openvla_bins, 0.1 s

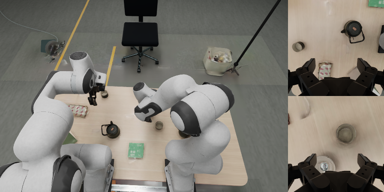R 60 138 1144, 27 58 77, -36 80 -48, 85. L -278 10 954, -1 55 84, 0 84 -55, 85. Camera 1121, 1 -55 -84

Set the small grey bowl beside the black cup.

122 121 133 132 124 137 255 128 128 128 128 128 128 255
